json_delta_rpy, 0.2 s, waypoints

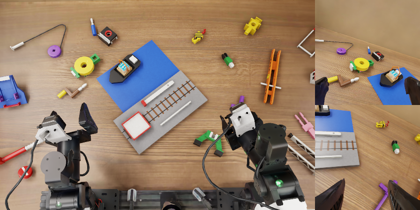R 238 -188 144, 82 27 -51, 43 -88 22, 52. L 243 277 183, 99 12 -11, 15 -95 28, 90. Camera 29 21 890, 31 1 -95, -1 -100 -1

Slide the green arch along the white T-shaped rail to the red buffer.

{"right": {"position": {"x": -9.7, "y": 8.7, "z": -34.2}, "rotation": {"roll": -7.2, "pitch": 12.6, "yaw": 12.2}, "grip": 0.48}}
